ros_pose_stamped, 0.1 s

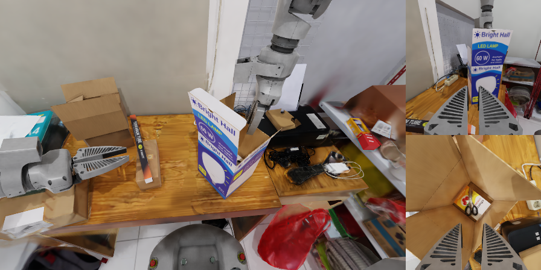R 432 -173 305, -3 5 -100, 97 -26 -5, 45. L 332 216 297, 42 -87 -25, -90 -43 0, 22. Base. Head -4 48. Camera 55 22 679, 67 -7 -74, -6 -100 4
right_pose: {position: {x: 0.4318, y: -0.1728, z: 0.3045}, orientation: {x: -0.793, y: -0.609, z: -0.002, w: 0.031}}
right_gripper: {position: 0.0452}
left_pose: {position: {x: 0.3323, y: 0.2164, z: 0.2971}, orientation: {x: 0.668, y: -0.420, z: 0.519, w: 0.328}}
left_gripper: {position: 0.0224}
base: {forward: 0.0000, left: 0.0000, turn_left: 0.000}
head: {pan: -0.071, tilt: 0.841}

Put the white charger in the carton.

right_pose: {position: {x: 0.4471, y: -0.2237, z: 0.3028}, orientation: {x: -0.816, y: -0.578, z: 0.014, w: 0.029}}
right_gripper: {position: 0.0518}
left_pose: {position: {x: 0.3321, y: 0.2164, z: 0.2970}, orientation: {x: 0.668, y: -0.420, z: 0.520, w: 0.328}}
left_gripper: {position: 0.0236}
